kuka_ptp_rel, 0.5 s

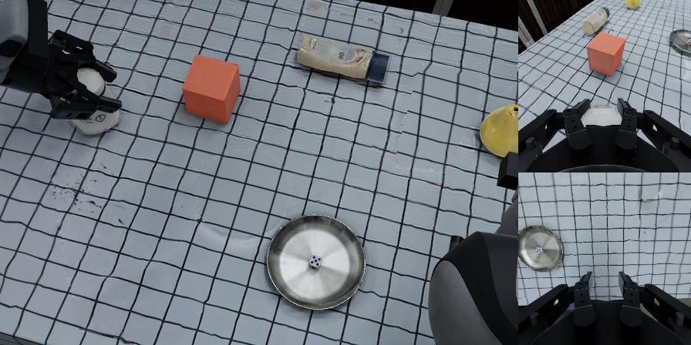R joints 18 -23 -15 -161 -9 138 -32, 359 -222 172, 0 0 -100, -3 -100 0, 40. L joints -5 29 28 -124 -77 117 99, 544 322 64, 30 -67 -68, -91 -42 1, 44. Camera 124 -24 844, 41 11 -91, 27 -96 0

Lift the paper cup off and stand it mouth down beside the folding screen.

R: GRIP(39.6)
L: PTP_REL {A1 -0.28, A2 0.23, A3 0.39, A4 0.13, A5 -0.11, A6 -0.44, A7 -0.10}
L: GRIP(43.8)
